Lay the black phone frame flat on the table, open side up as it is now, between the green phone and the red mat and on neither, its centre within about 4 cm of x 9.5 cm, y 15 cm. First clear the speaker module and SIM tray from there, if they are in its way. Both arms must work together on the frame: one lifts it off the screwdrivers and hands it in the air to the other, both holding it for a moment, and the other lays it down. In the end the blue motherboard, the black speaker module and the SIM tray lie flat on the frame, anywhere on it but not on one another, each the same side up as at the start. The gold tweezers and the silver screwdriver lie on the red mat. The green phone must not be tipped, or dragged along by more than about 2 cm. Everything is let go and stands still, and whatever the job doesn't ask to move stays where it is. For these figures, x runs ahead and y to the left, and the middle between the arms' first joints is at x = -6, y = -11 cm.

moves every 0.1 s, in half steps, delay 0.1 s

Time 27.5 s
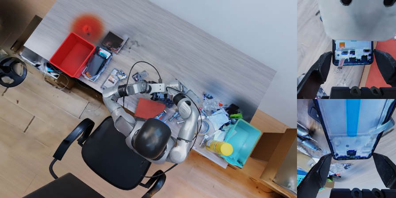C581 R549791302526596498503501600073e547720268 L517789304555583498500497400074e452751294

R498498501500500500510
R498498501500498500507
hold
hold
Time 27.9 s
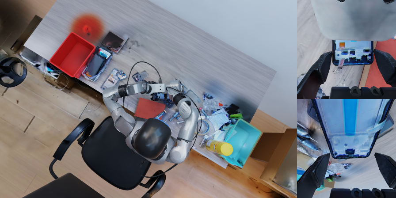C581 R549791302526596499503500600081e547720268 L517790303555583497500497400074e452751294

hold
R512502499 L490498501
R524502498 L479498499
R524502496 L481496499
R521504486498490501500 L483492498501498498490
R519506478499484504500 L477494498
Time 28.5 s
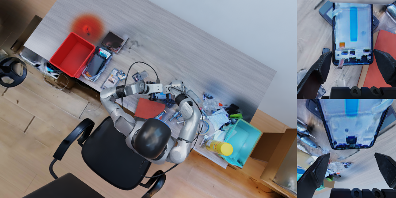C581 R552790302526597499503501600081e549719267 L513790303555584498501497400074e449750293

R520506474499480504500 L470496496502496499490
R510504483499484502500 L485494498
R502504485499484502492 L487492497501496496490
R500504484499482504492 L479494497501494498490
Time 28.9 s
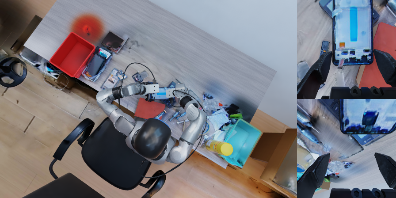C581 R555791298523597500493501600078e555717264 L509790303555584499504497400074e444748289

R500504477499480504495 L472496495501492498490
R496506476499478504500 L474492496503494497490
R496504478499482504500 L479492497501494498490
R497504480499482504495 L479492497501494498490
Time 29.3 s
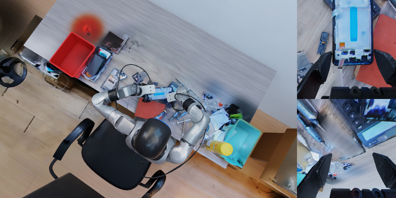C581 R555791295520598502484501599074e558715263 L503790302554584502508497400074e440746286

R496504478499480504494 L476494496501492498490
R498506476499480504500 L472496495503490497490
R498506476498480507500 L474494496503490497490
R496504478498480507500 L477492498505492497490
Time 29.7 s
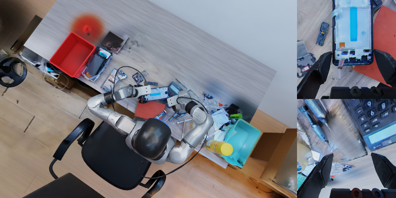C581 R555792291517599503474501597068e561713260 L498791300554584504514496401074e435744281

R496504478497480505495 L477492500506492498490
R496506476497480505495 L475492498504492499490
R495506474497480505500 L473494499504490499490
R495506474497480505500 L471494499504490499490
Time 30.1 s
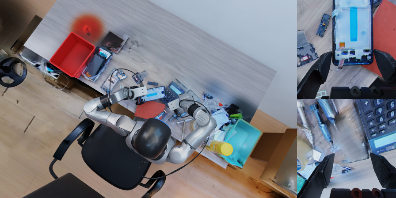C581 R556792287513599504465501594064e563712258 L492791299554584508520496402074e432742275

R496504476497480505500 L473494501506490498490
R496506476497480505494 L473496501506490498490
R496506476495480505494 L473498499506490498490e485482467
R495506474495480505500 L470498498504490501490e487478466
